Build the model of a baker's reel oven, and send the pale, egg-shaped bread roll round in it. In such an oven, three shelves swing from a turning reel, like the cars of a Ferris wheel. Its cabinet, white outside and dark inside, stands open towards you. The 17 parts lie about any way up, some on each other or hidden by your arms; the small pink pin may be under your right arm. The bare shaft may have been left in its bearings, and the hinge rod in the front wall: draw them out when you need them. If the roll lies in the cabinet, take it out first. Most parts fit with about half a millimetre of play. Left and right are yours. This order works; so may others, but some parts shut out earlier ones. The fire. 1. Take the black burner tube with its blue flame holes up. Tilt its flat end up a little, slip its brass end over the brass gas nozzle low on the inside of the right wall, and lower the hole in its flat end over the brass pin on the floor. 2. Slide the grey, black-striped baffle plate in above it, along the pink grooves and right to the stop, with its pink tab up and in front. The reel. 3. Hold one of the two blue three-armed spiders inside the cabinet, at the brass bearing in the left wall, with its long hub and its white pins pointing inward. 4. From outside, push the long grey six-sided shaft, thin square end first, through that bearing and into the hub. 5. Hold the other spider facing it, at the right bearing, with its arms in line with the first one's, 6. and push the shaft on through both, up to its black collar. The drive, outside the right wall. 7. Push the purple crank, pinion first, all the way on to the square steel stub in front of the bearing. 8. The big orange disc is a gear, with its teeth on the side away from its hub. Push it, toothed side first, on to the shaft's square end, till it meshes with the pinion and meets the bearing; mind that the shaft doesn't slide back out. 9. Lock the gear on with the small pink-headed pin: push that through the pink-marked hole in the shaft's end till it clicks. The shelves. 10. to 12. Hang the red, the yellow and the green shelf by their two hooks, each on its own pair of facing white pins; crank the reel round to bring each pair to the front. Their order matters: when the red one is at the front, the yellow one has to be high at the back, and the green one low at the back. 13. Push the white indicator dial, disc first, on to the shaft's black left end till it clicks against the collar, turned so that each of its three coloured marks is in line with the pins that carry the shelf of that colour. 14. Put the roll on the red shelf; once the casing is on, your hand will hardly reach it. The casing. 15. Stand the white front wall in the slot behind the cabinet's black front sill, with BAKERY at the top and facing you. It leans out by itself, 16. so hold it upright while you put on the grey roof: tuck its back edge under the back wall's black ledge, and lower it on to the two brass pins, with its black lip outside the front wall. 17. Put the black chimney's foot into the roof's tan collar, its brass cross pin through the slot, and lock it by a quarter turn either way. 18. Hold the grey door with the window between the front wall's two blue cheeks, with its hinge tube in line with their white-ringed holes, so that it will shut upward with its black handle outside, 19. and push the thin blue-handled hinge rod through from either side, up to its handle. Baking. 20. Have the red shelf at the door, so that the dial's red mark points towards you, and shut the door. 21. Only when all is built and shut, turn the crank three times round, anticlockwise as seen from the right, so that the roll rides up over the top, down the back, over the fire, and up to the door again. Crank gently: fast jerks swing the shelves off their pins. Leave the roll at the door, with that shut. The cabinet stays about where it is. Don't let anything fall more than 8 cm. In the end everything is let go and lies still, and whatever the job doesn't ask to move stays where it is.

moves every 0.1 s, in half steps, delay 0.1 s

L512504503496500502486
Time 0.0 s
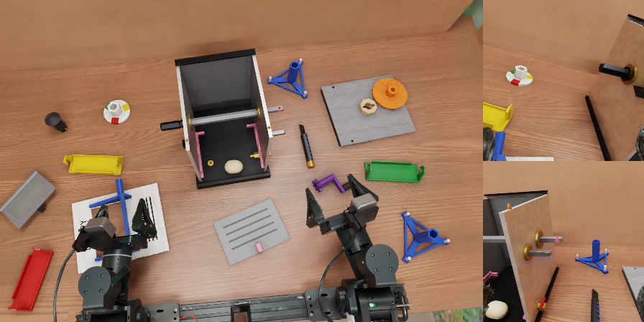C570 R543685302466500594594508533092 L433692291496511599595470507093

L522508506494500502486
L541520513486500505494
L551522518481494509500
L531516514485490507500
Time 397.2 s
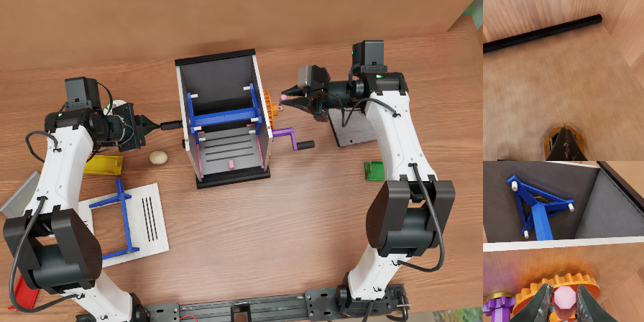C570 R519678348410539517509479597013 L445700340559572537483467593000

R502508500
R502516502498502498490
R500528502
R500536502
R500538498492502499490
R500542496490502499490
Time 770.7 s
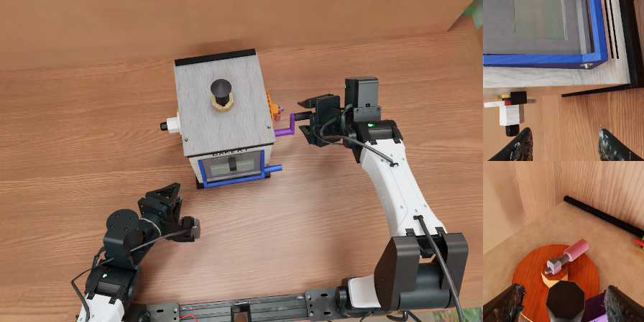C570 R531693345447569550512564424049 L461701299540544580500588452044

R500500500500500500492 L529556458478520492500
R500500500500500500492 L529556458478520492500
R500500500500500500492 L531554458481520491500
R500500500500500500492 L533554456481520491500
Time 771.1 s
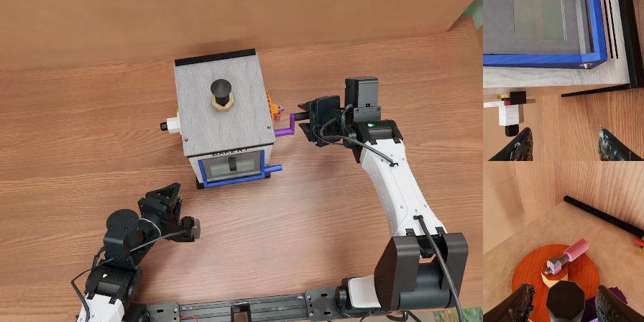C570 R531693345447569550512564424036 L461701299540544580500588452044

R500500500500500500492 L533554456481520491500
R500500500500500500492 L531556458478520492500
R500500500500500500492 L529558458478520492500
R500500500500500500492 L531556458481520491500
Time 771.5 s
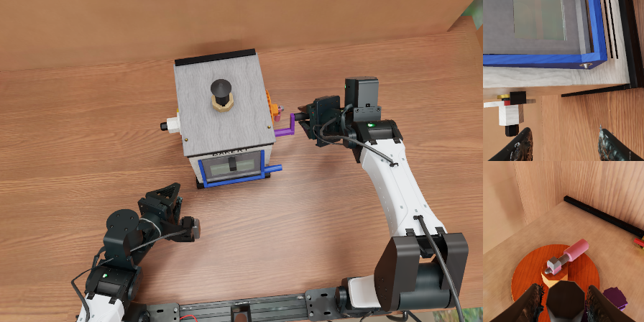C570 R531693345447569550512564424025 L461701299540544580500588452044

R500500500500500500492 L531554458481520491500
R500500500500500500492 L533554456481520491500
R500500500500500500492 L533554456481520491500
R500500500500500500495 L531554456480520493500
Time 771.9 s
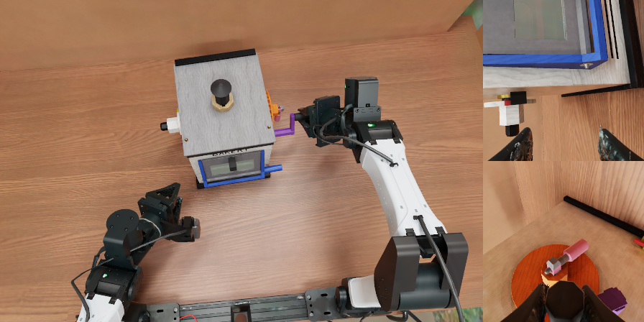C570 R531693345447569550512564424018 L461701299540544580500588452044

R500500500500500500495 L529556458478520492500
R500500500500500500506 L529558458478520492500
L531556458479520490500
L533554456481520491500
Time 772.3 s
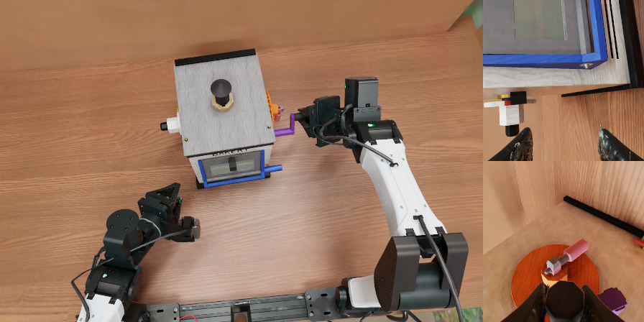C570 R531693345447569550512564424018 L461701299540544580500588452044

L533554456481520491500
L531556456480520493500
L529556458478520492500
L529556458478520492500
L531556458479520490500
L533554456481520491500
L533554456481520491500
L531554456481520491500
L529556458478520492500
L531558458478520492500
L533556456479520490500
L531554456481520491500
L531554458481520491500
L531556458478520492500
L531556456478520492500
L531554458481520491500
L531554458481520491500
L531556456478520492500
L533554456480520493500
L531554458481520491500
L529556458478520492500
L531556458478520492500
R498496498 L533554456481520491500
R498492496 L531554458481520491500
R499488492 L529556458479520490500
R501486486 L531556458478520492500
R501484484 L533554456481520491500
R502484478 L531552456481520491500
R502484474 L531554458481520491500
R502486470 L531556458478520492500
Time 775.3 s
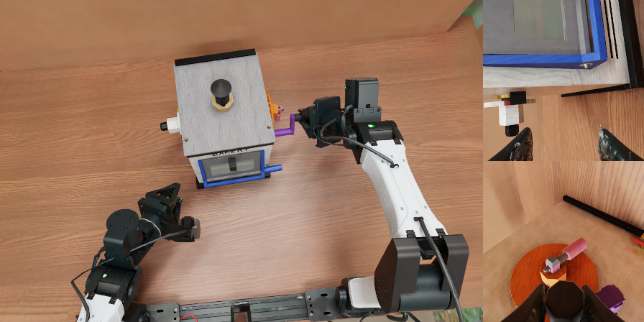C570 R531692344447569550512564424018 L461701299540544580500588452044

R504488470 L533556456478520492500
R504490468 L531554458481520491500
R504492468 L529554458481520491500
R504494468 L531554458481520491500
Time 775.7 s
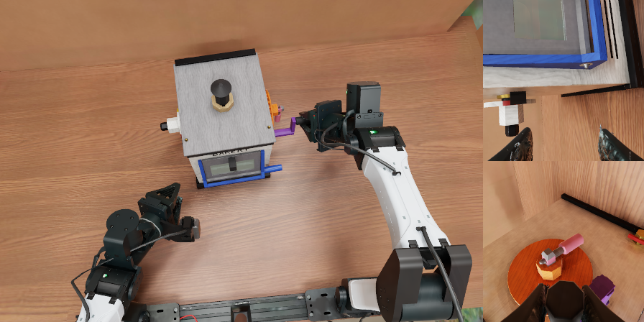C570 R532692341448569550512565425018 L461701299540544580500588452044

R504494468 L533554456481520491500
R504496468 L533554456481520491500
R504498470 L531556458478520492500
R504502470 L529558458478520492500
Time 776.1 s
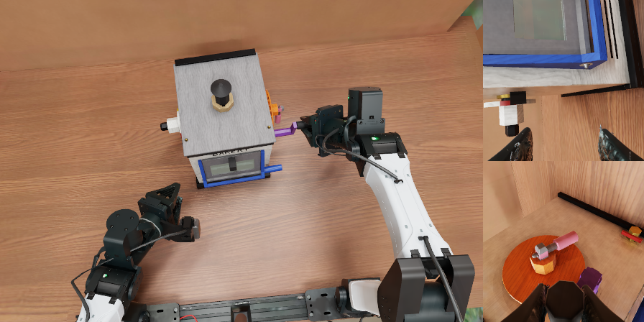C570 R532692338448569551512565425018 L461701299540544580500588452044

R504504472 L529556458481520491500
R502508472 L531554458481520491500
R502508474 L533554456481520491500
R502510476 L533554456481520491500
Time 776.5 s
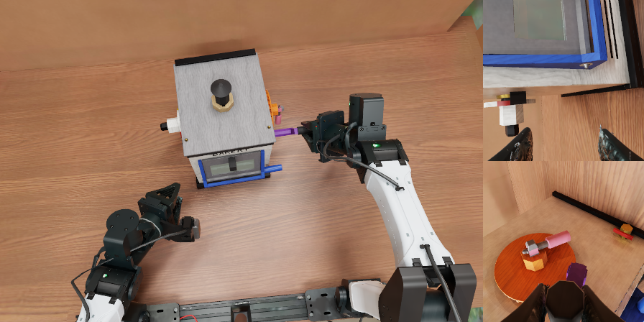C570 R533693335448569551512564424018 L461701299540544580500588452044

R502510476 L531554458481520491500
R502512476 L529556458478520492500
R502512476 L531556458478520492500
R501512482 L533554456481520491500
